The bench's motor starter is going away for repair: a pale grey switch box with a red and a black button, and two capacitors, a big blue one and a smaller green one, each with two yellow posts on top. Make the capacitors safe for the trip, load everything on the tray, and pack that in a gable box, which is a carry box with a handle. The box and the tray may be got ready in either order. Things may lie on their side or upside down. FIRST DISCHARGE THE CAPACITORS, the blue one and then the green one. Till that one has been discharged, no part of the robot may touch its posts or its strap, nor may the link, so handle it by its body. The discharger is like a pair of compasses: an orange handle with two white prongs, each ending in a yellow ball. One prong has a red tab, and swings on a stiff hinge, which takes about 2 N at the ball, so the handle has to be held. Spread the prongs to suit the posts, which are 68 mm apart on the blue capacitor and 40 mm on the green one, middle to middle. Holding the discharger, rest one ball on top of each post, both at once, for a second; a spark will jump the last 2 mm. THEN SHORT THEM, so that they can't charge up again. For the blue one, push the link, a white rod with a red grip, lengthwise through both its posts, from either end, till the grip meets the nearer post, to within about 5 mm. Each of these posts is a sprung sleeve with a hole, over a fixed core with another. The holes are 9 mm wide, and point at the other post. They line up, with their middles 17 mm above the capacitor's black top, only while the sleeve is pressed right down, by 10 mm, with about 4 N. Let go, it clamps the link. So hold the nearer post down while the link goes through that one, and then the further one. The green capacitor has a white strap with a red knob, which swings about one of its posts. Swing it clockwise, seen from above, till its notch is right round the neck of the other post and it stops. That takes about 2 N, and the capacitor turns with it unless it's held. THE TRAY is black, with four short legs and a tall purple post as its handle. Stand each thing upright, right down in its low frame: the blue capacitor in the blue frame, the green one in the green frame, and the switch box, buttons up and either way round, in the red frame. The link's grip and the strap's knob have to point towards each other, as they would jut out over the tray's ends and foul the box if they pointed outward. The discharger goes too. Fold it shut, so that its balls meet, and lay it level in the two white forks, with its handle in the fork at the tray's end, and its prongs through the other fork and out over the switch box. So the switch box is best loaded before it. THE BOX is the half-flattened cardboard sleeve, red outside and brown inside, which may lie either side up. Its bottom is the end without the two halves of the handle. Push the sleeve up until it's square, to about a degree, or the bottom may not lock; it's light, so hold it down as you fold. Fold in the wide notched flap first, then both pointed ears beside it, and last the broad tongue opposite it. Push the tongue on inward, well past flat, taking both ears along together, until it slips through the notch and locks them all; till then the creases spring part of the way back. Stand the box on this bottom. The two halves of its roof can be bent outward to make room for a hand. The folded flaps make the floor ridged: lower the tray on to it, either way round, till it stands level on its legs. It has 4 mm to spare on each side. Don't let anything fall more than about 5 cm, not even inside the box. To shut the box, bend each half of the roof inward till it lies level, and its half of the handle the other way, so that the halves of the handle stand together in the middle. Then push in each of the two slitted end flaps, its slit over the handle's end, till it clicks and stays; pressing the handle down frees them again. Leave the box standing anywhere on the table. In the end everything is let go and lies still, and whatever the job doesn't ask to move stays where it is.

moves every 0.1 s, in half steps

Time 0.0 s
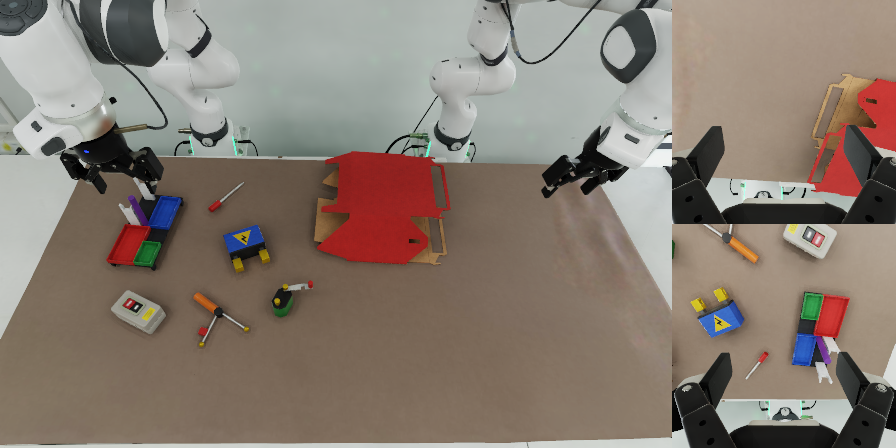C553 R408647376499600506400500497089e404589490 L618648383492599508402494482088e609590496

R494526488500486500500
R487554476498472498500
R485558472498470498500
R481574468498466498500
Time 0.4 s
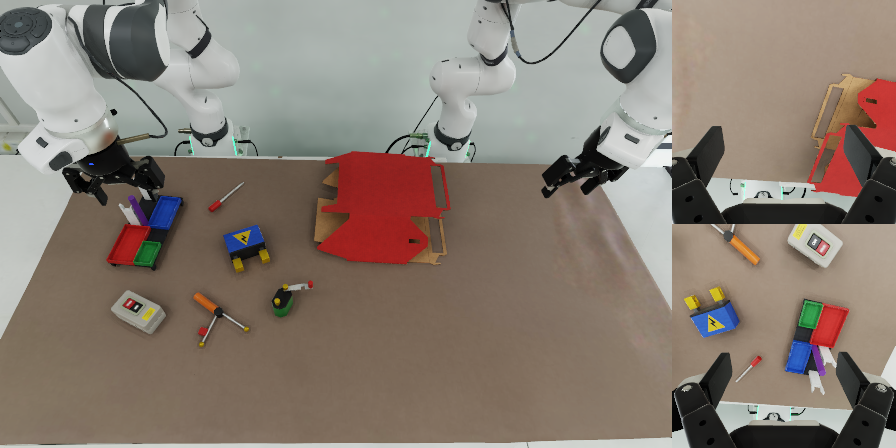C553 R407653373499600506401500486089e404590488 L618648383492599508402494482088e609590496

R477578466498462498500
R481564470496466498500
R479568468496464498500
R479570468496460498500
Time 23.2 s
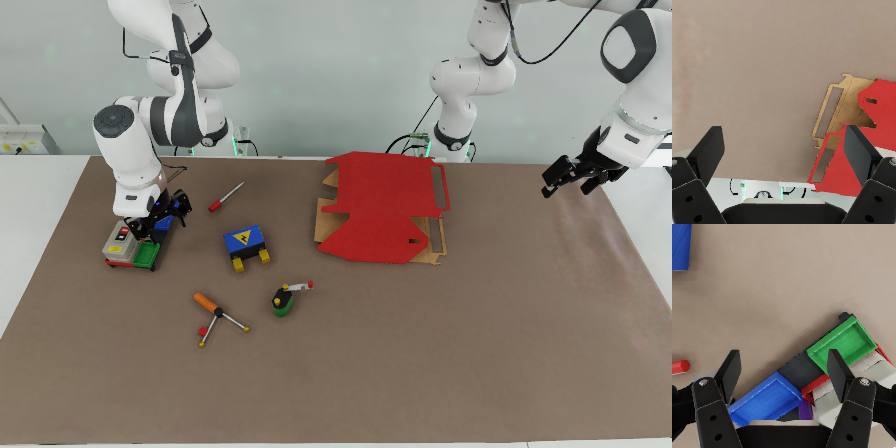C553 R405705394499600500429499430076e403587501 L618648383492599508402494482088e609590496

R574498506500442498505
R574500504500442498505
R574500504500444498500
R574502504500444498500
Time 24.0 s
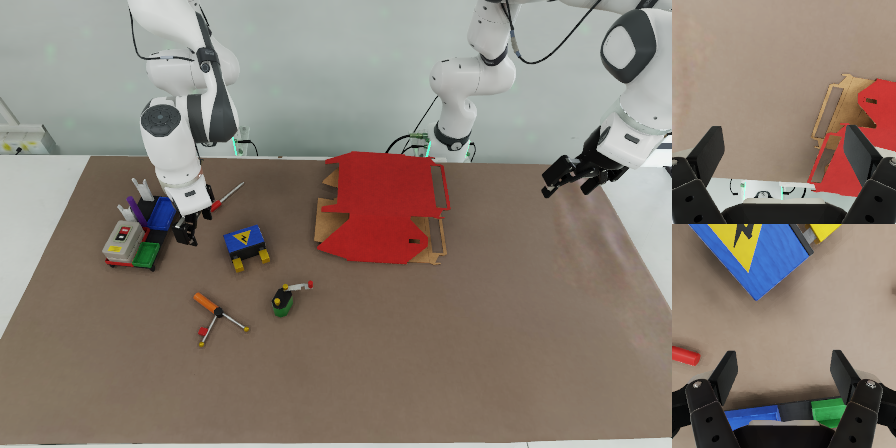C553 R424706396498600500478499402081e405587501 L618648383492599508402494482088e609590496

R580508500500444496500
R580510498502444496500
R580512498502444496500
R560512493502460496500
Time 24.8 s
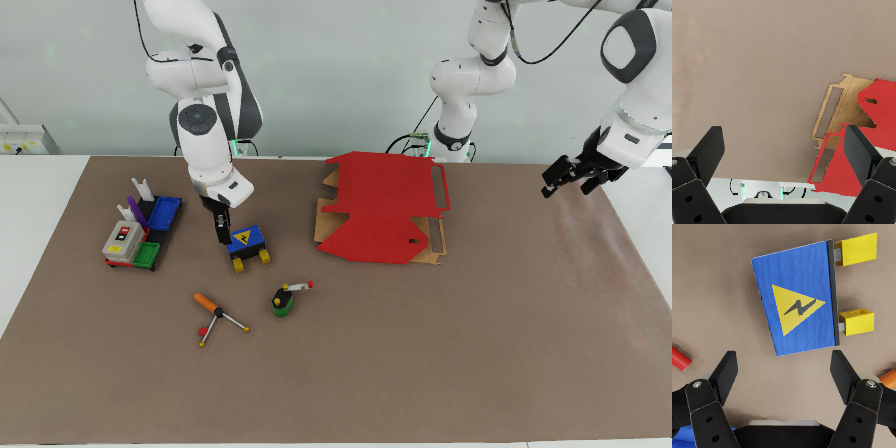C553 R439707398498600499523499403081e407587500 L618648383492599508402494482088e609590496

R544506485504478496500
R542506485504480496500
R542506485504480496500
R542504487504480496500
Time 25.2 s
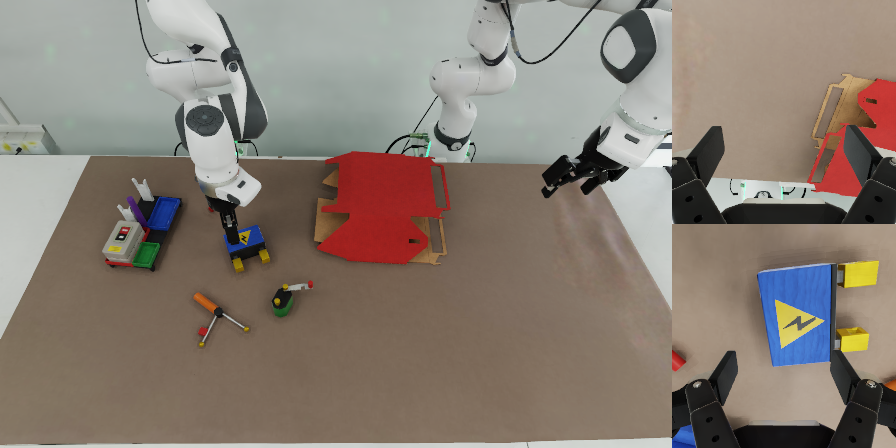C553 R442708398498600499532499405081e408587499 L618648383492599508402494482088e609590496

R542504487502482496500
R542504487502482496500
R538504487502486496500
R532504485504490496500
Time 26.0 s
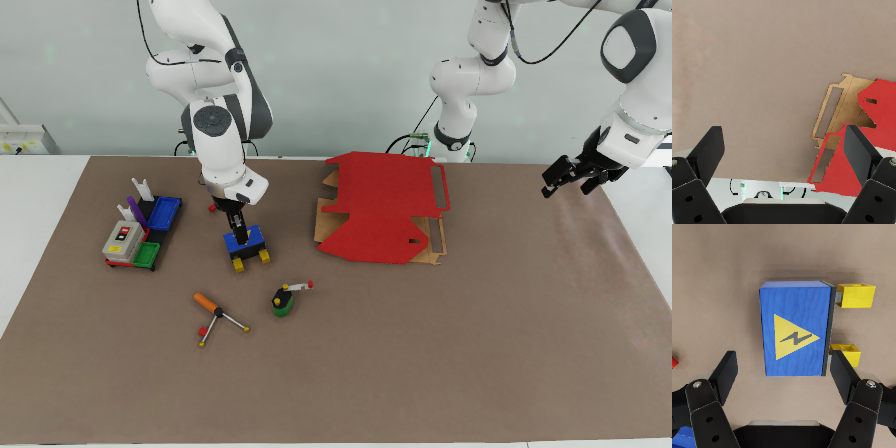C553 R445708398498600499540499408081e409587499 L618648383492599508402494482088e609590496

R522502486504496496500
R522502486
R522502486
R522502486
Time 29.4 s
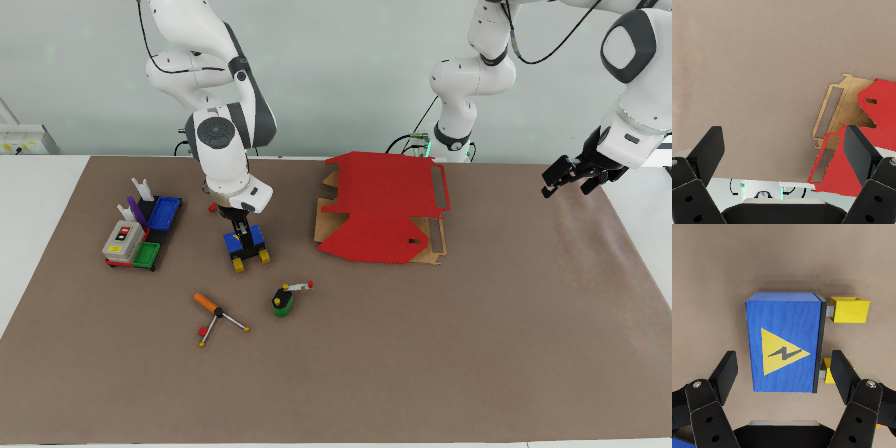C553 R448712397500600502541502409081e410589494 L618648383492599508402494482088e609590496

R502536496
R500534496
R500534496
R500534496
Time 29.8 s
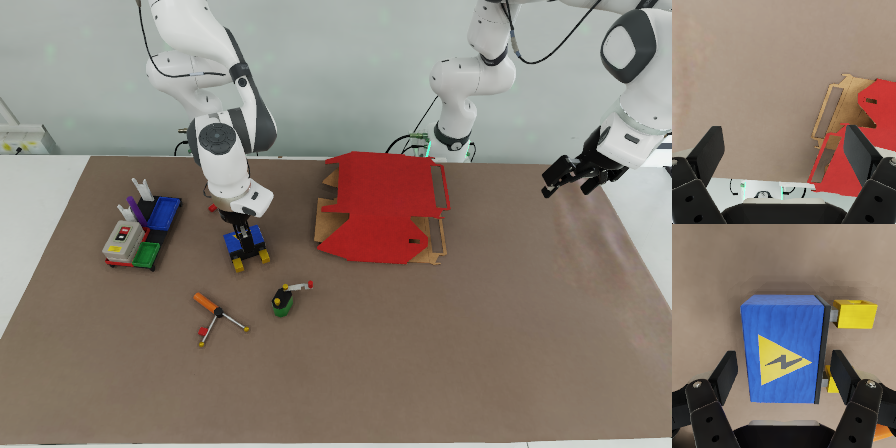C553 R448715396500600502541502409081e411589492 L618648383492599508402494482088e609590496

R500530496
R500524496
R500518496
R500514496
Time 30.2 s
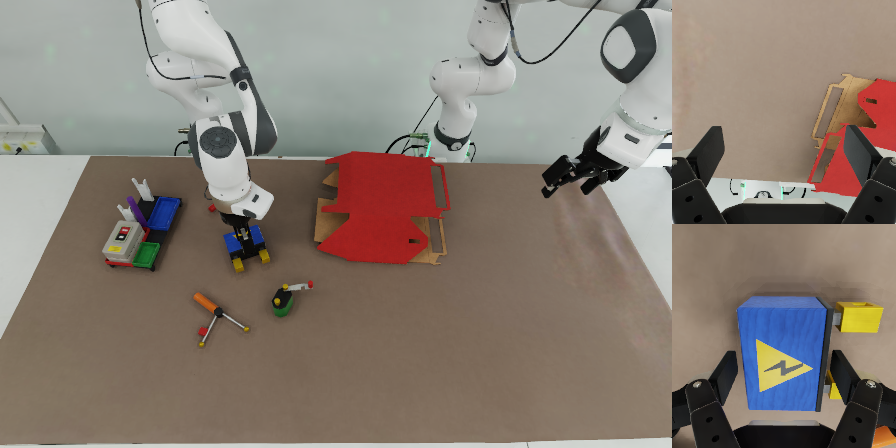C553 R448717396500600502541502409081e411590491 L618648383492599508402494482088e609590496

R500514496
R500512498
R498510500
R498506500
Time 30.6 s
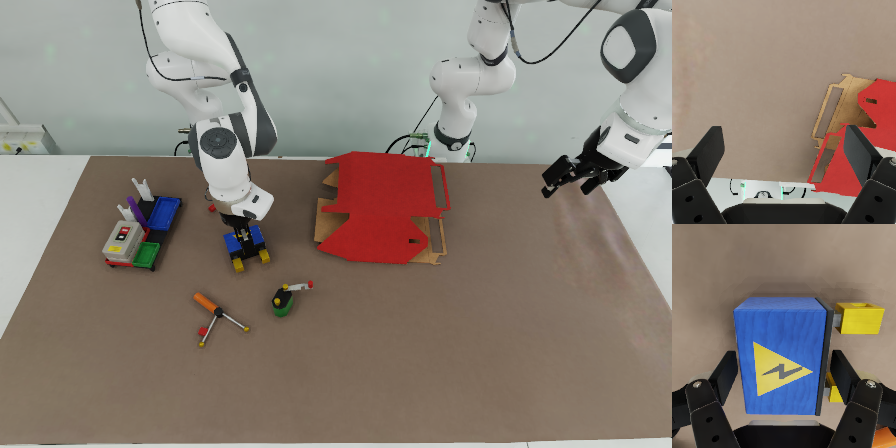C553 R448718396500600501541501409081e411590490 L618648383492599508402494482088e609590496

R498504500
R498504500
R498504500
R498504500
hold
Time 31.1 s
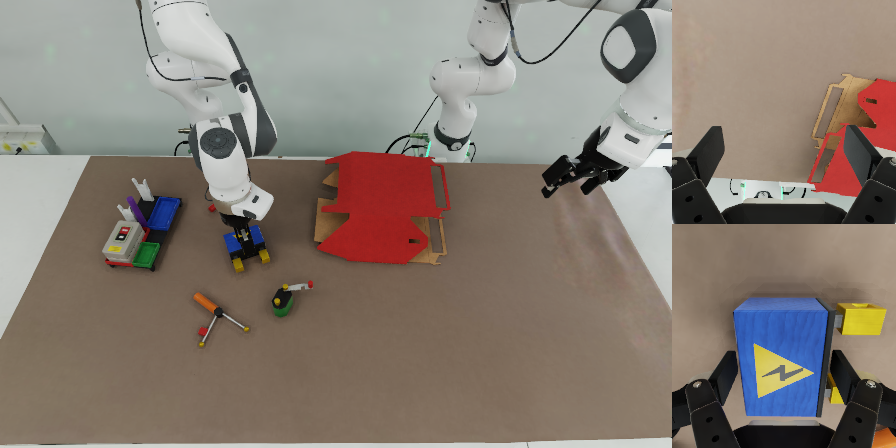C553 R448718396501600501541500409081e411590490 L618648383492599508402494482088e609590496

hold
hold
hold
R500500498498500502460
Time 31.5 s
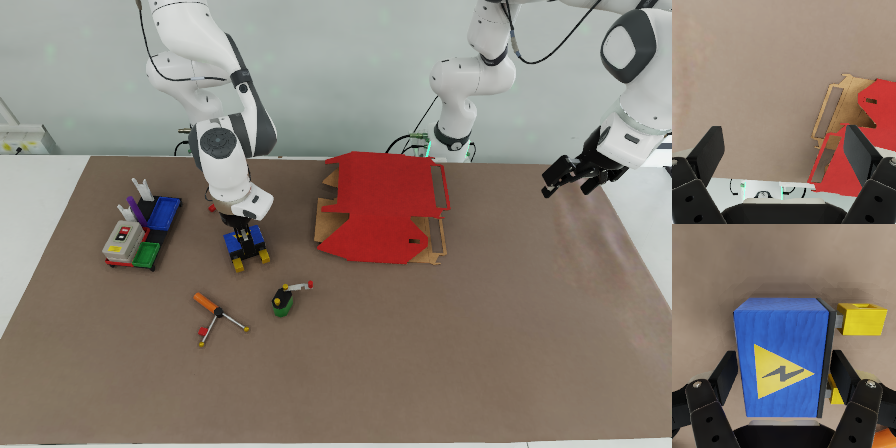C553 R448718396501600500541500409081e411590490 L618648383492599508402494482088e609590496

R500500498500500502460
R498500498500500502460
R498500500500500502460
R498500500500500502460
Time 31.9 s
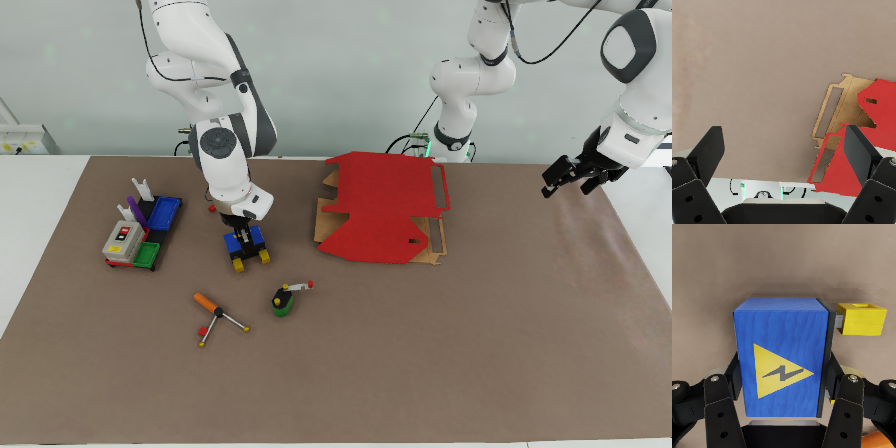C553 R448718396501600500541500409066e411590490 L618648383492599508402494482088e609590496

R498500500500500502460
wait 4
L470508499502504510500
L440514501506508520500
L412522500507512530500
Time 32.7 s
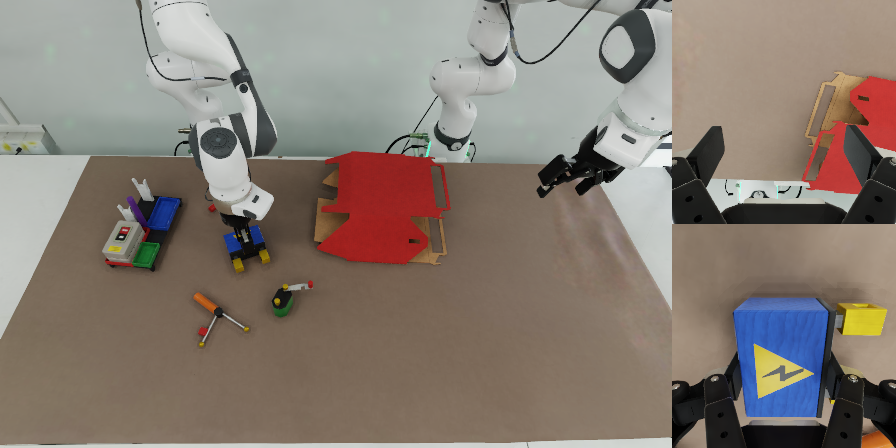C553 R448718396500600500541500409066e411590490 L613648383487599509402489483088e609590495

L430520501507510524500
R500484500 L428524500507512526495
R500468500 L420524500507512528495
R500452500 L406524502509514534495
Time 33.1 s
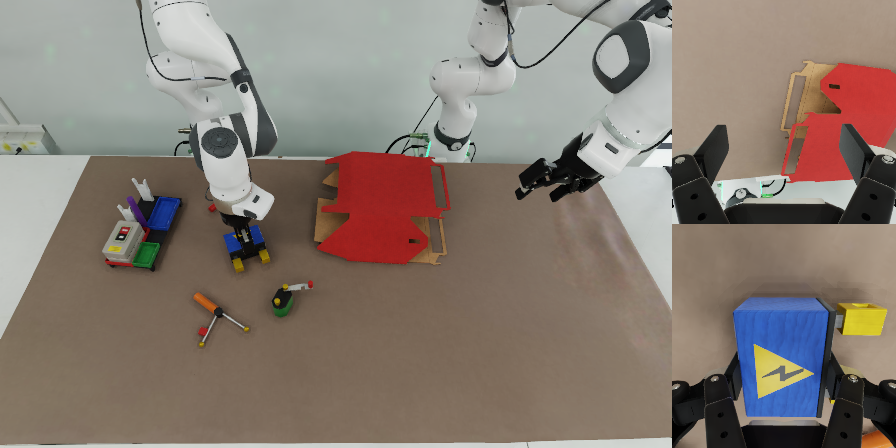C553 R448718396500600500541500409066e411590491 L602651383475596513404477487083e609591493

R500452500 L426520502507512526500
R510432496498504498490 L426520502507512526500
R516416496498508498490 L418520502507512528500
R524404497500512498490 L406520502509514534500
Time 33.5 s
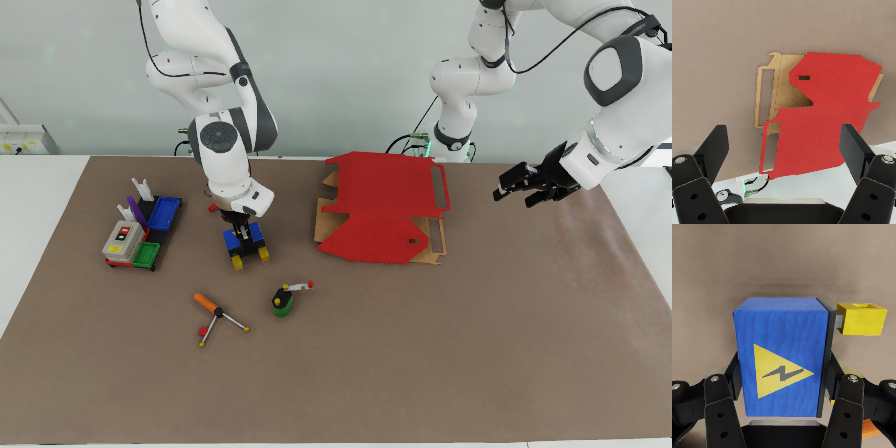C553 R449713395499600500539501408066e411589492 L591654383464592518407465491083e609592490

R522416500500510498490 L426518502507512526500
R528414501500512498490 L426520500507512526495
R532412501500514498490 L418520500507512530495
R538406499500516498490 L406520502507514534500
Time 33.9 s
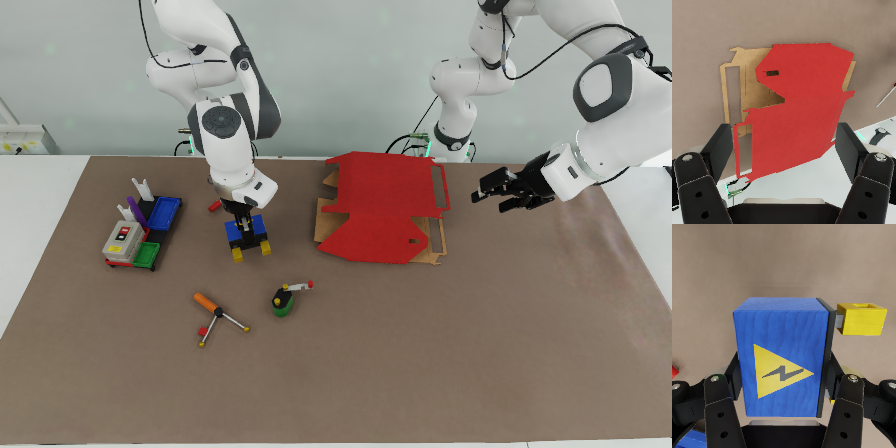C553 R452703395499600501533501406066e410588496 L579657383453585523412453494078e608593487

R532420499500512498490 L428516500505512526500
R532416499500512496490 L426518500507512526500
R534414501500514496490 L420518502507512530500
R538404501500516496490 L406518502507514534500
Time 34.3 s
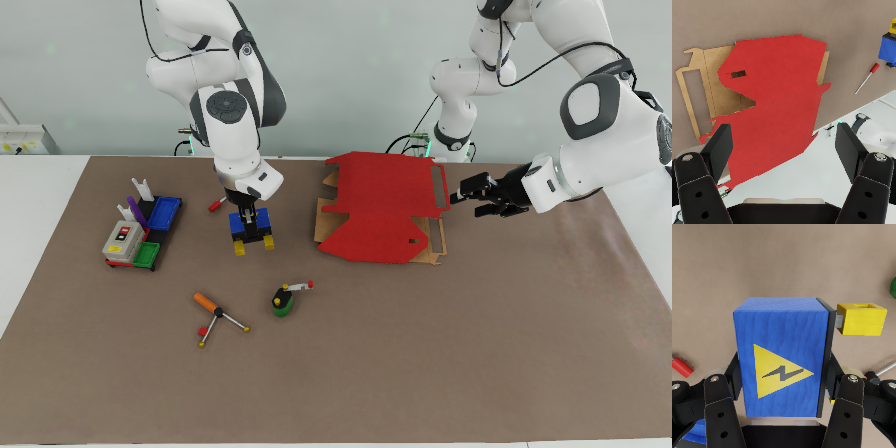C553 R455694394499600500526501403066e410588497 L568659384444578528418442496078e608595483

R532420503500512496490 L428516500505512528500
R534416503500512496490 L426518498505510528500
R536414503500512496490 L420516498505510532500
R540404503500514496490 L408516498505510536500
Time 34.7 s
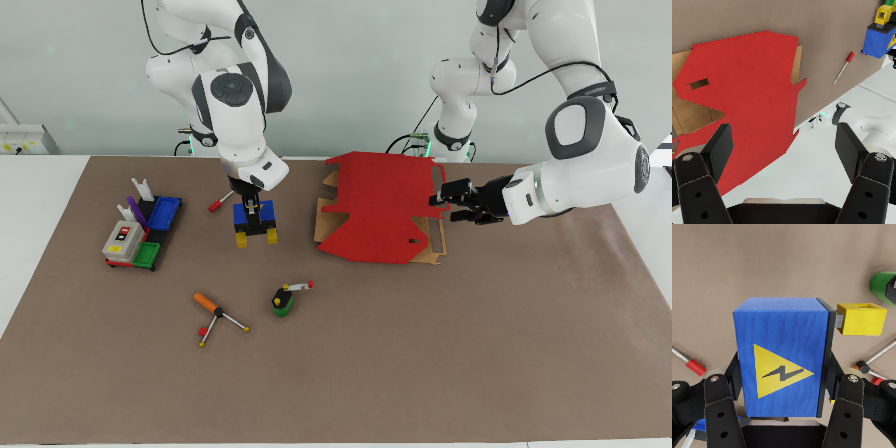C553 R459685393499600500519500402066e410588498 L557662384435569533427432498078e607597479

R536418503500512496490 L428514498503508528500
R526440505500506496490 L424518498501506530495
R516462506 L418516496499504534495
R510474508 L406518496499504538500
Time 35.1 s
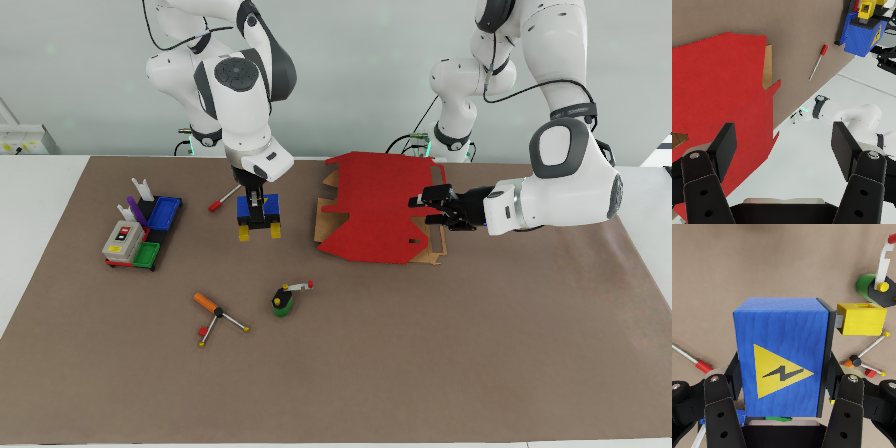C553 R462679392499600499515500401066e411588498 L547664384428559537436423499073e607599475

R510476510 L428518496499502528500
R510476510 L426520494499502528500
R510478508 L420518494499502532500
R510480508 L408520494499502538500
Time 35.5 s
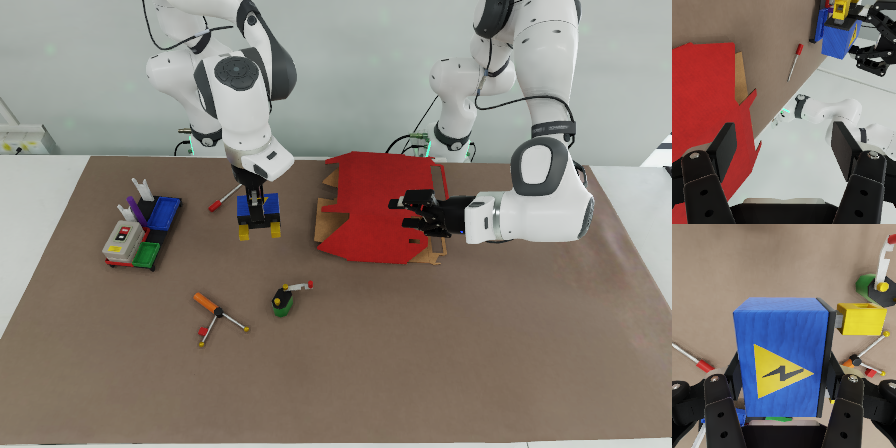C553 R462679392499600500515500401066e411588498 L534667384420546539450414500073e605602471

R508480508 L426518494499502530500
R508480508 L424522492499502530500
R508482508 L418518490499500532500
R508482508 L408518490499500536500
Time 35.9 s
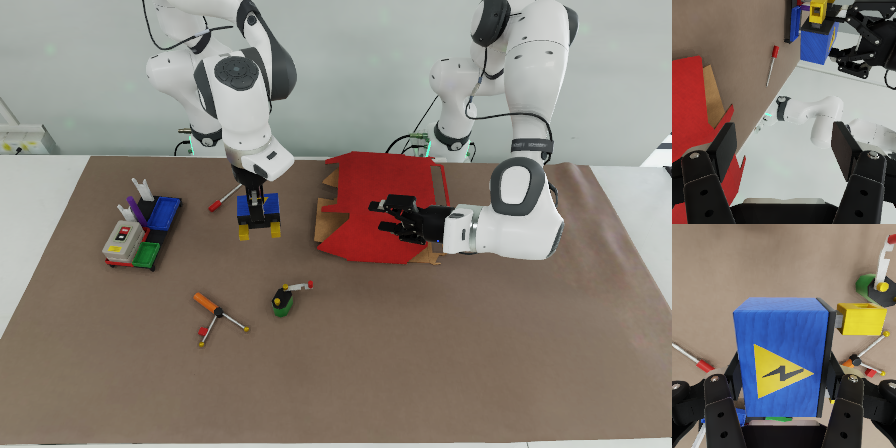C553 R462679392499600500515500401066e411588498 L523669385415534541463407500073e604605467

R508482508 L428516490499500528500
R508482508 L424518490499500530500
R508482508 L420516486499500534500
R508482508 L408516484499502538500
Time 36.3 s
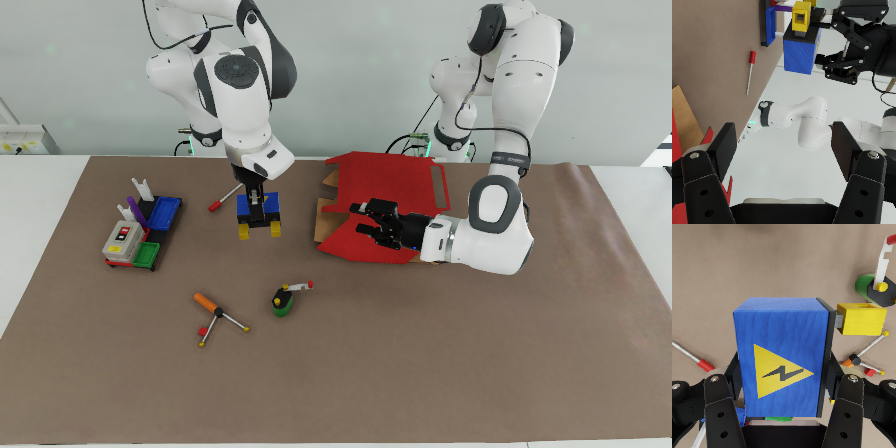C553 R462677393499600500515500401066e410588499 L512672386412521542476403499073e602610463

R508486508 L426514482497500530500
R508492506 L422514482499500528500
R506498504 L416512484499500530500
R506502504 L408508486499500530500
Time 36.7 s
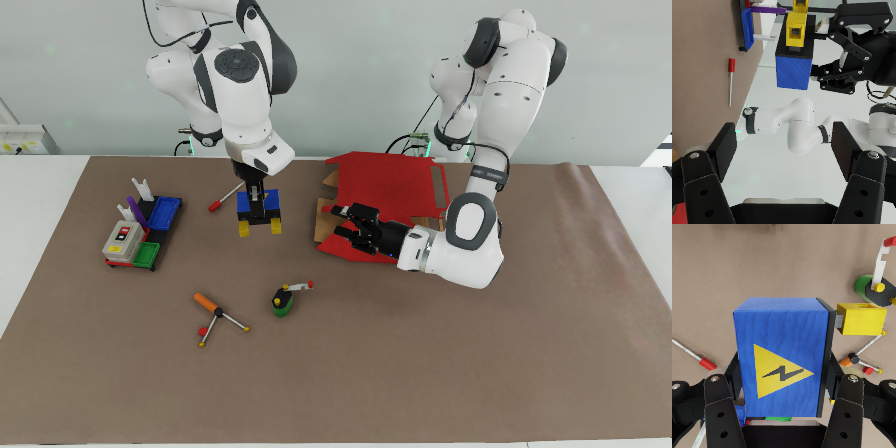C553 R462676393499600499516499401066e410587500 L502675386411511544488401499073e601615458

R506502504 L422508486497500526500
R506502504 L430506491498498518500
R506502504 L440500495498498514500
R506502504 L446496497498496510500
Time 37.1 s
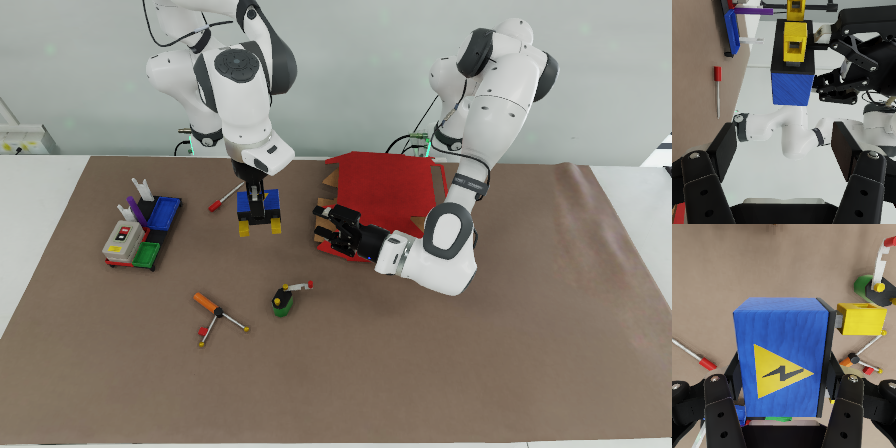C553 R462676393499600499516499401066e410587500 L491677388411503545496400499073e597620454

R506502504 L452492499498496508500
R504502502 L458494497498496506500
L466496495498496506500
L470496493498496506500
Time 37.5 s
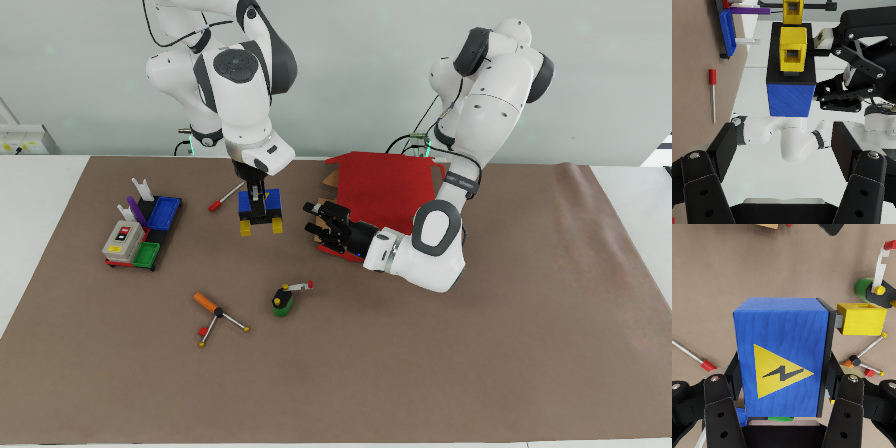C553 R463676393500600500515500401066e410587500 L486676390411502545497400499073e595620454

L472496493498496506500
L472496493498496506500
L470498493498496506500
L474498491498496506500
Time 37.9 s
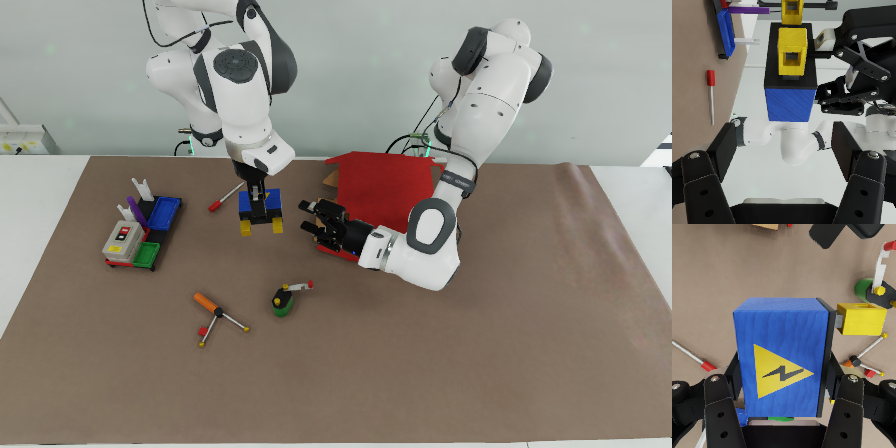C553 R463676393500600500515500401066e410587500 L484676391411502545497400499073e595620454

L480498490500494506500
L484498488500494506500
L488498488500496506500
L488498488500496506500
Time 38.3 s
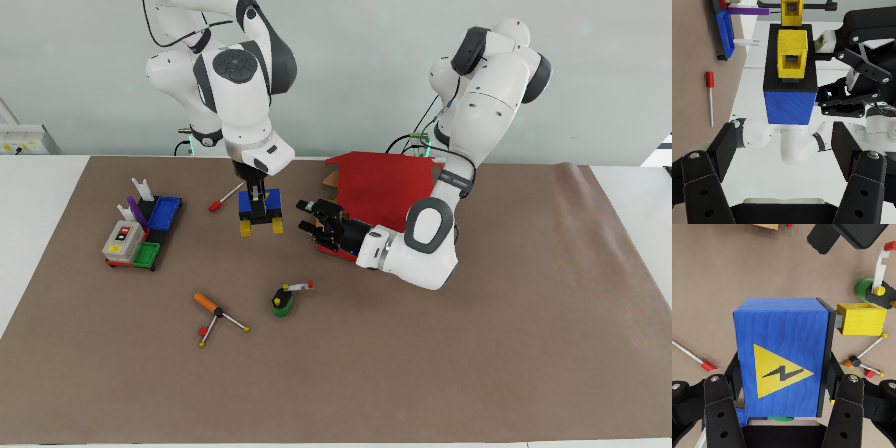C553 R463676393500600500515500401066e410587500 L483676391411502545497400499073e594620454

L488498488498496506500
L488498488498496506500
L488498488498496506500
L488498488500496506500
L488498488500496506500
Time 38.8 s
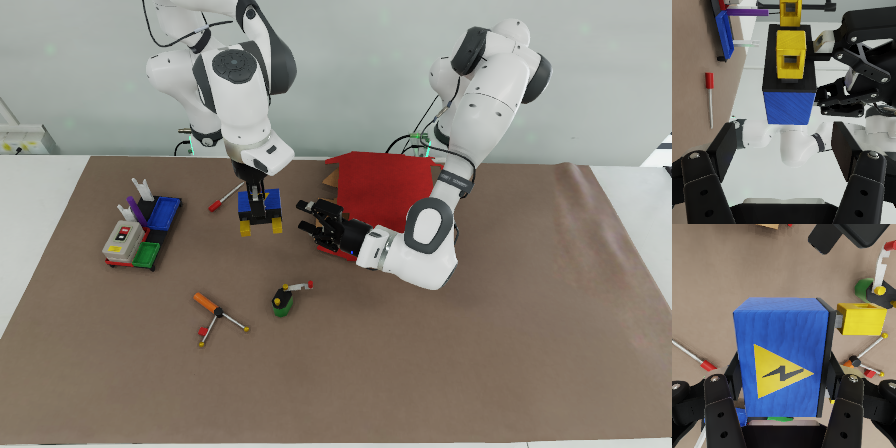C553 R463676393501600500516500401066e410587500 L483676391411502545498400499073e594620454

L490498490500496506500
L490498490
L492498490
L492498492
L492498492
L492498492
L492498492
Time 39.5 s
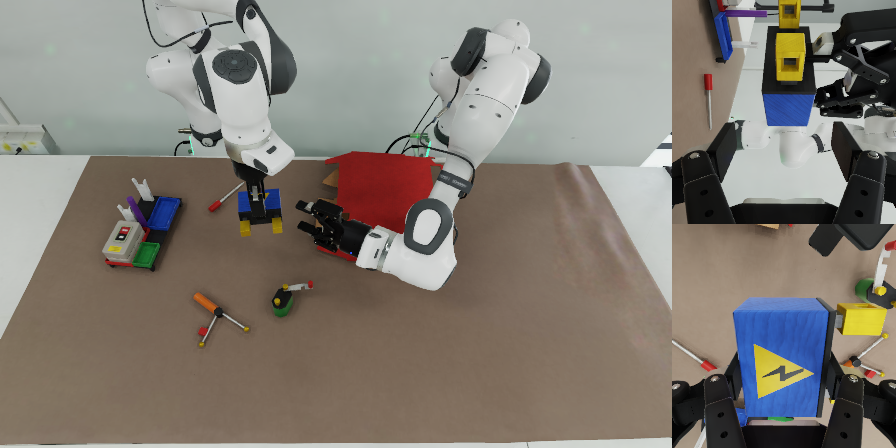C553 R463676393500600500516500401066e410587500 L482676390410501544499400499073e594621454

L492498492
L494498492
L496500494
L498500496
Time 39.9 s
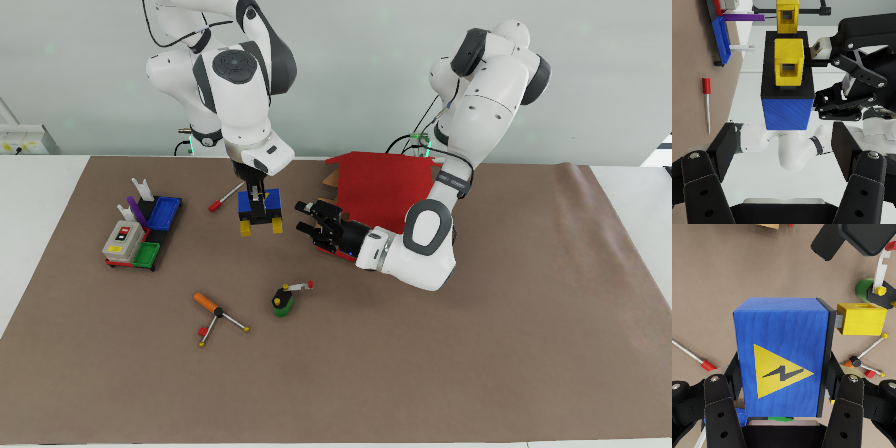C553 R463676394500600500516500401066e410587500 L482676390410500543500400499073e594621454

L498498496
L498498496
L498498496
hold
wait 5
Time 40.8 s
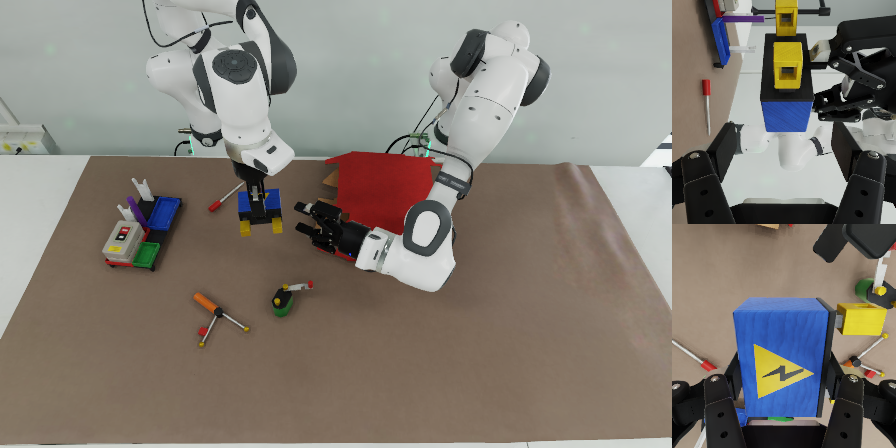C553 R463676394500600500516500401066e410587500 L481676389410499543501400500073e594621454

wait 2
L482500510
L462498519498502500500
L449500525
L447500527
L462500519
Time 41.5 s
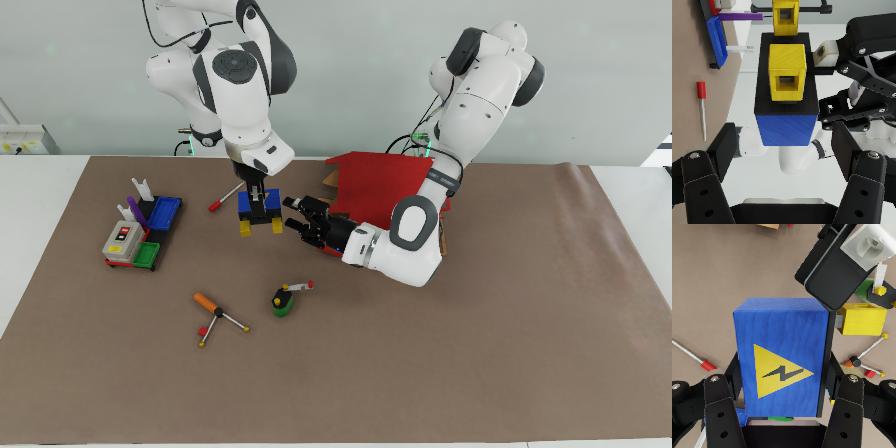C553 R463676393500600500516500401066e410587500 L474676393410500544500400500073e591621454

L472500513
L480500510
L484500508
L484500508
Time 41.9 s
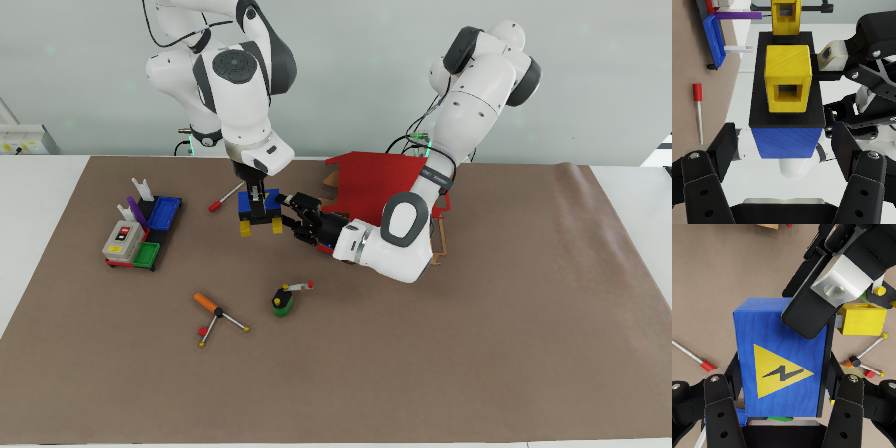C553 R463676393501600500516500401066e410587500 L471676394410500544500400500073e590621455

L488500506
L486502506
L486502506
L484500508
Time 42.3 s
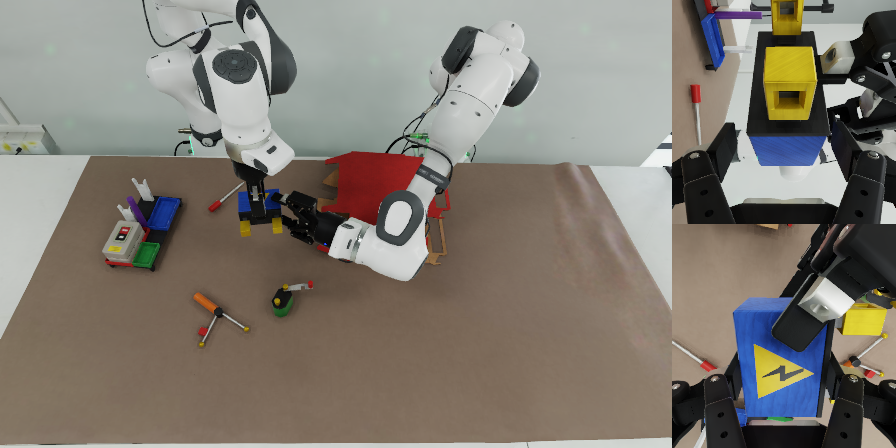C553 R463676393501600500516500401066e410587500 L468676395410500544500400500073e589621455

L488500506
L494500504
hold
hold
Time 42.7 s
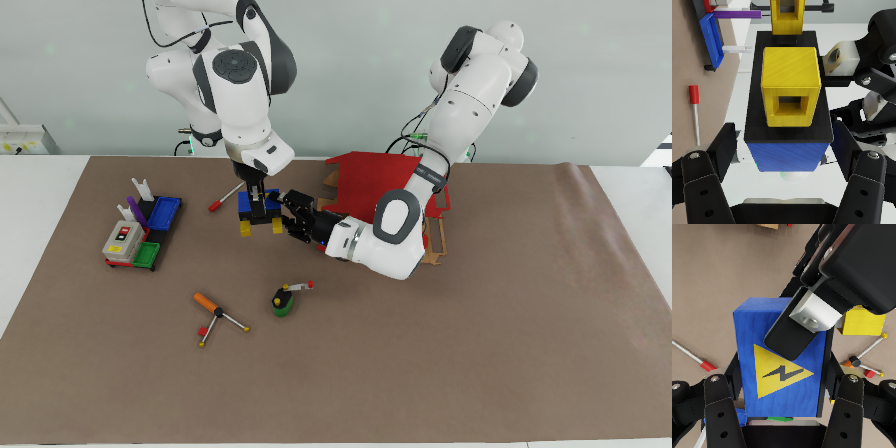C553 R463676393501600500516500401066e410587500 L467676396410500544500400500073e588621455

L502500498498500502460
L502500498498500502460
L502500498498500502460
L502500500500500500460
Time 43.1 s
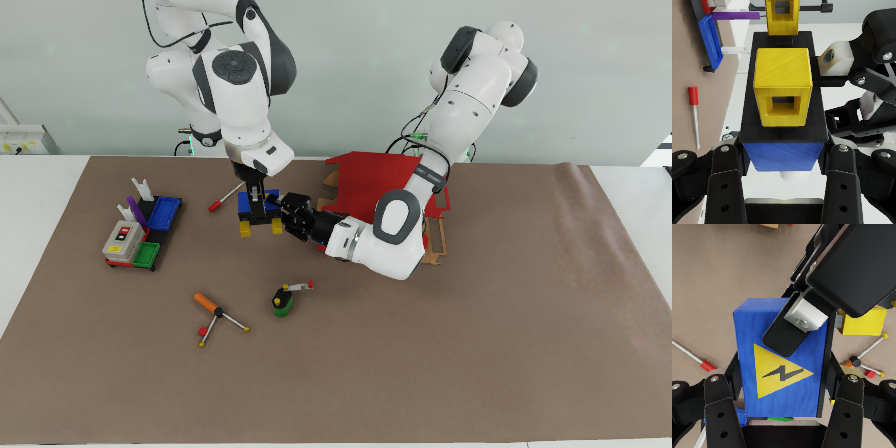C553 R463676393501600500516500401066e410587500 L467676396410499544501400500047e588622455

L502502500500500500460
L502502500500500500460
L502502500500500500460
hold
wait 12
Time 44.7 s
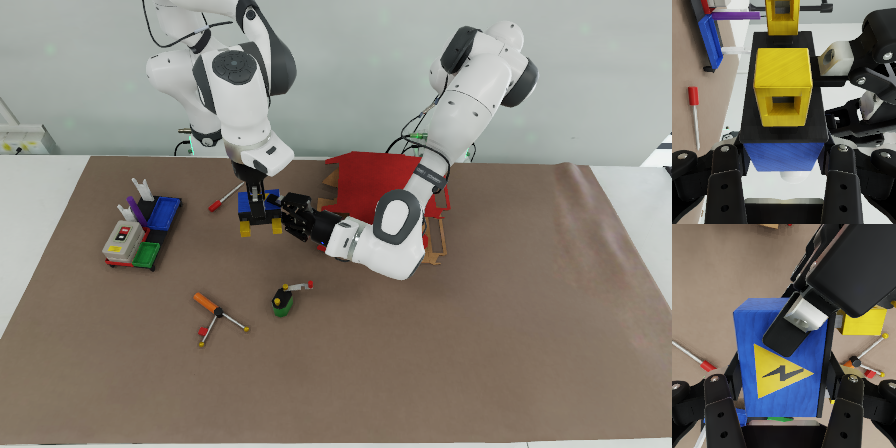C553 R463676393501600500516500401066e410587500 L467676396410499544501400501047e588622455

R502498500500500500518
R502498500500500500518
R502498500500500500518
R500498502502500500514
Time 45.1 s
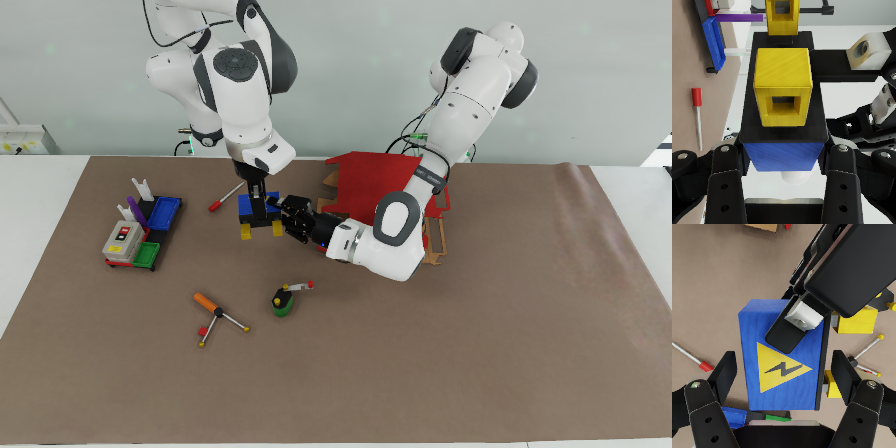C553 R464675393501600499516499401083e410587500 L467677395410499543501400500047e588622454

R496506504 L502490506
R492510506 L500484506
R492510506 L500482506
R492510506 L500482506
R492510506 L500482506
R492510506 L500482506
R492510506 L500482506
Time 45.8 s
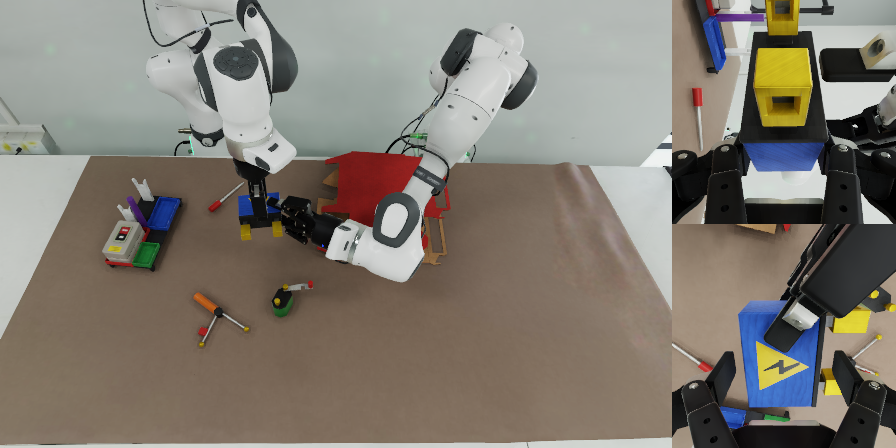C553 R464675393501600499516499401084e410587500 L467677395410499543501400500047e588623454

R492510506 L502486504
R492486506 L504490504
R494464502 L504496504
R496432500 L504500504
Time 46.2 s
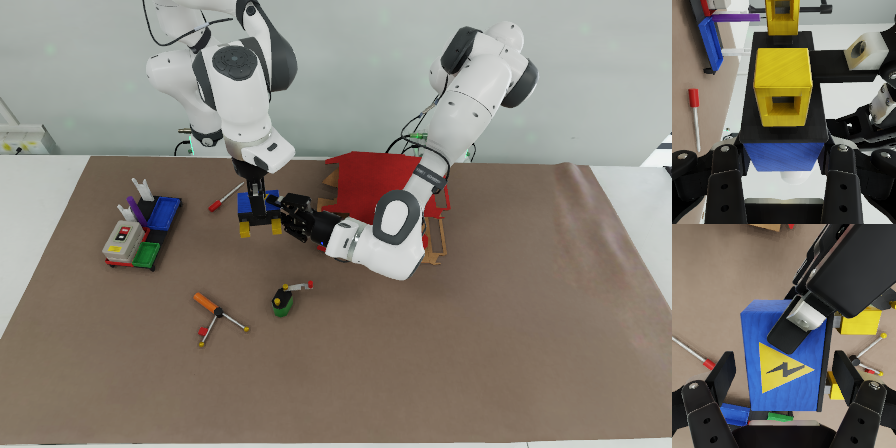C553 R463673394500600501516501401084e410587500 L467676396410499544501400501047e588622455

R498410498 L504502504
R498410500 L504502504
R490418496 L504502504
R480430492 L504502502
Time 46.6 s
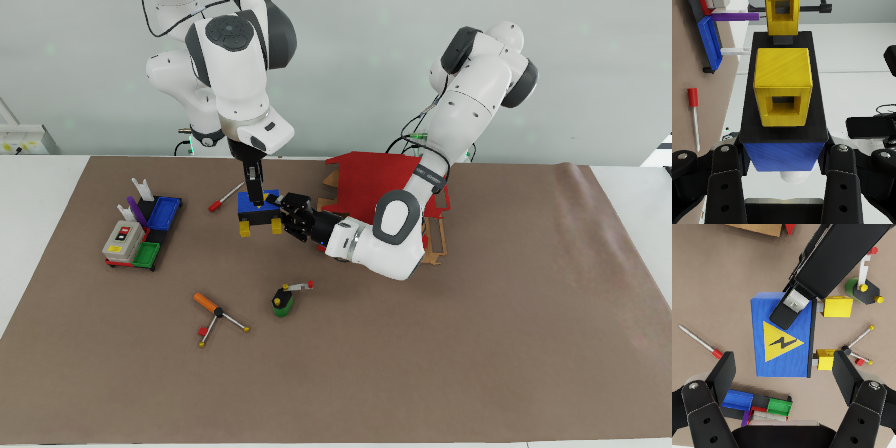C553 R463661393500600501516501401084e410587500 L467676396410499544502400501047e588622455

R457452475 L504502502
R435470461 L504502502
R439484463 L502504502
R433494457 L502518502496500498490
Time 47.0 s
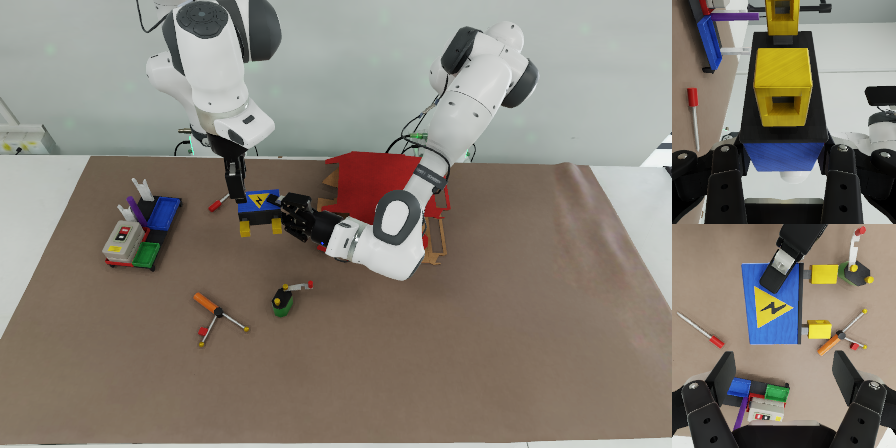C553 R456656389501600500514500401084e409587500 L467675396410499544502400501047e588622455

R433498453 L500532502494498498490
R427500444 L500546502490498498490
R445502453 L498544502490498498490
R447514449500502502500 L494544498482496496490
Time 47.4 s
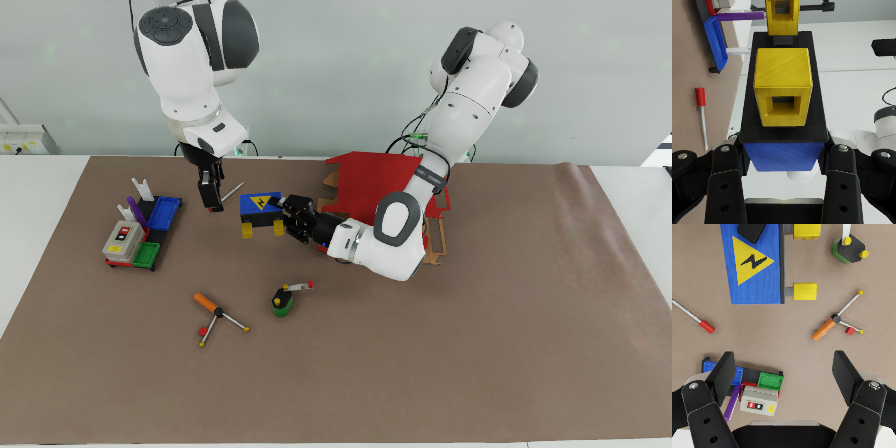C553 R445656383501600500514500401084e408588497 L468679396410500544502400504047e588622455

R447526445500506502500 L490542496474496495490
R439534439500510502500 L486542496468496495490
R453528447498506502500 L486532500474496495490
R467544445498512502489 L486532502472496495490
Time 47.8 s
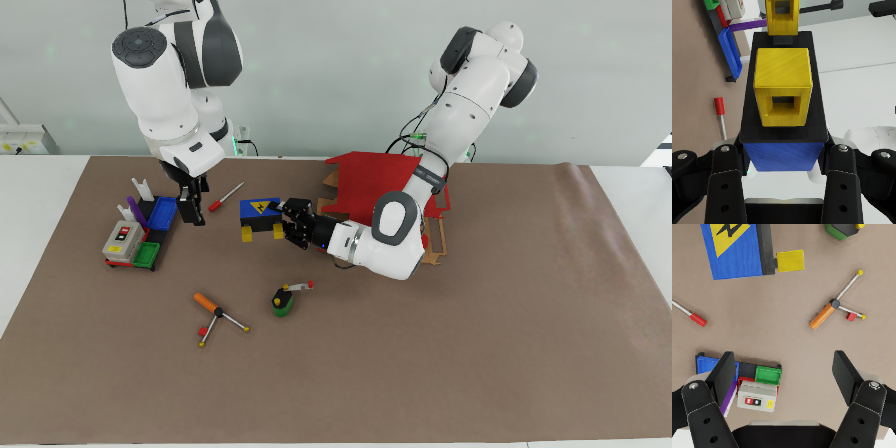C553 R438660378501600502508502400084e408589493 L467682396409505542502401515047e588622455

R479560448498518502489 L488532502470496493490
R485576446496526502489 L490534502466494493490
R489564456496522502500 L492526504472496493490
R489572460498524502491 L492526504472496491490
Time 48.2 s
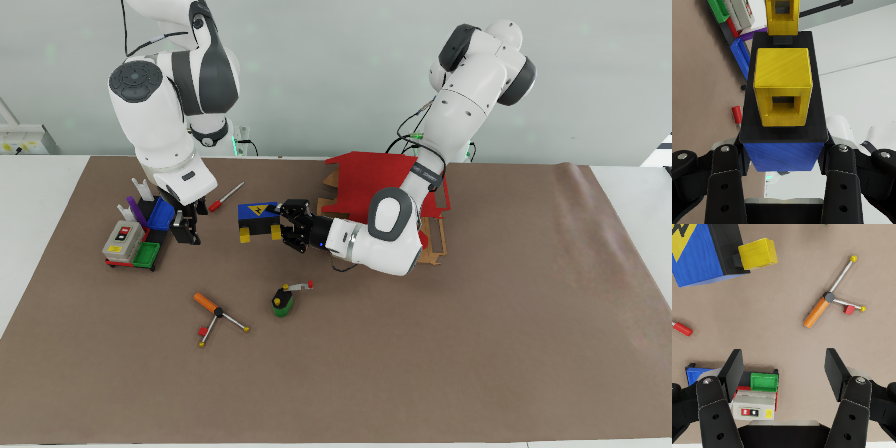C553 R435670371501600502497502400072e409591487 L465686395408511539501404529047e587621456

R489576464498528502492 L494528504468496491490
R489586462496532502492 L492532502464494491490
R491568470496524502500 L494526504472496493490
R493572470496524502492 L496526506472496493490
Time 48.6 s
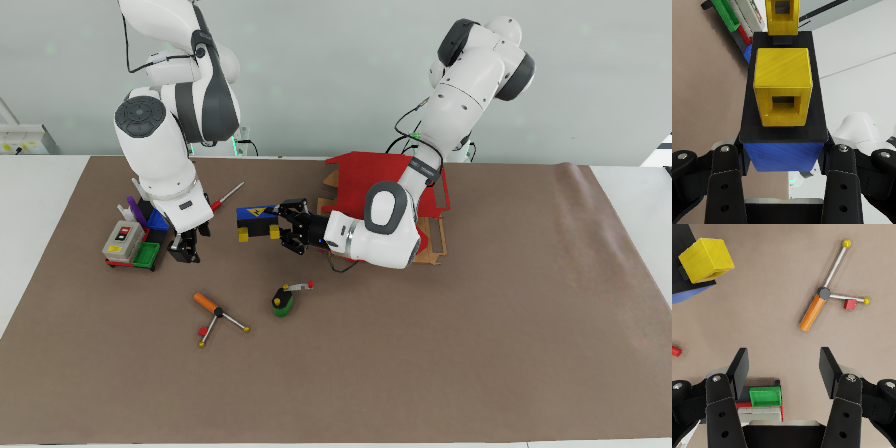C553 R434680367501600502483502401064e409593482 L464689395408517535499409542047e586619458

R493576468496528502492 L496526504468496493490
R491586464496532502492 L494530502464494491490
R491570470496524502500 L494524502472496493490
R491574468498524502492 L494522504472496493490
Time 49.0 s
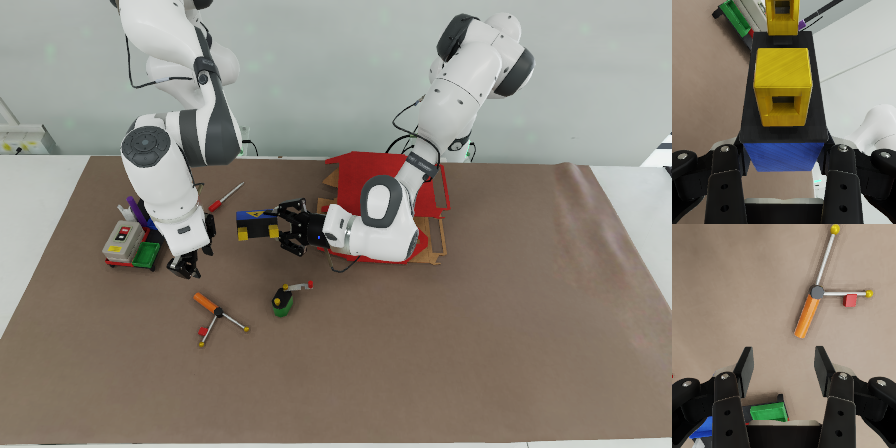C553 R434691363501600502469502405056e410595476 L463692395408523531498416554047e585617459

R493576466498528502492 L494524502470496493490
R493586462496532502492 L494528498466496491490
R495568468496524502500 L494522500474496493490
R495572466496524502492 L494520502472496493490
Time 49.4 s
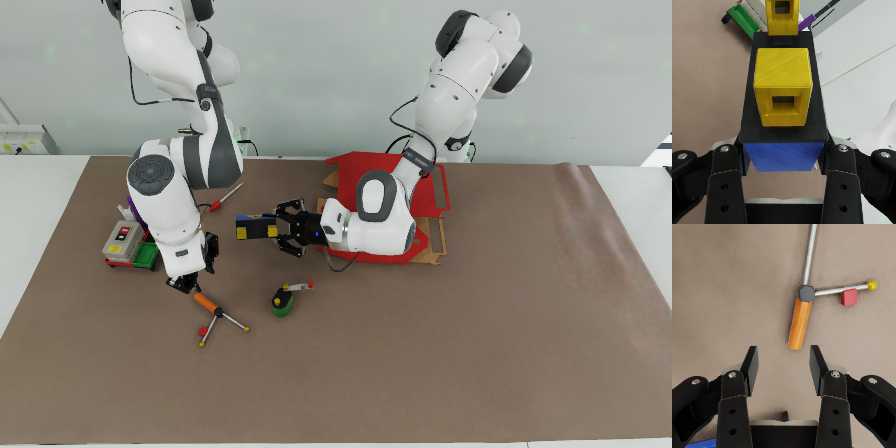C553 R432702360501600502456502410048e411599471 L463695395408528527496424565047e584616461

R495576464496526502492 L494520500470496493490
R497582458496530502493 L494524498466496491490
R499566464496524500500 L494518500474496493490
R501542470498514500500 L492522500466498491490
